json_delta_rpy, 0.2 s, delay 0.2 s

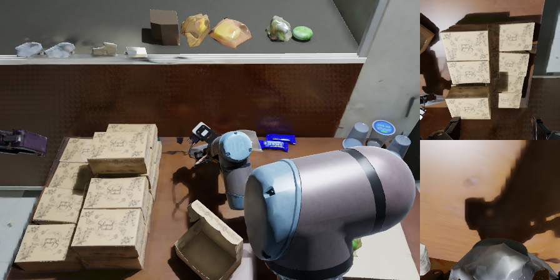R 691 17 49, 60 22 -77, -34 94 0, 63. L 374 360 425, 50 -2 -87, 2 100 -1, 87. Camera -1 3 862, 68 2 -74, 1 -100 -1

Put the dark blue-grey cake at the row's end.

{"right": {"grip": 0.71}}
